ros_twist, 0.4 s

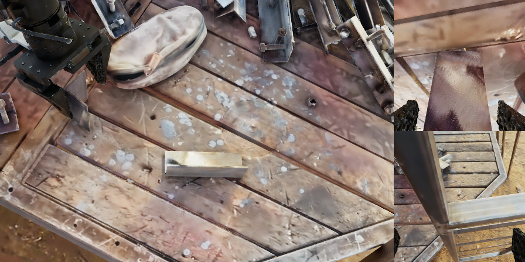R 281 -273 310, 82 1 -57, 1 -100 0, 94. L 282 235 58, -7 -41 -91, 99 -15 0, 68. Camera 1 -5 713, 43 10 -90, 48 -87 13

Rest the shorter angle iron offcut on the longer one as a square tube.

right_twist: {linear: {x: 0.000, y: 0.000, z: 0.000}, angular: {x: 0.00, y: 0.00, z: 0.00}}
right_gripper: {position: 0.094}
left_twist: {linear: {x: 0.001, y: -0.001, z: -0.001}, angular: {x: -0.01, y: 0.00, z: 0.00}}
left_gripper: {position: 0.007}
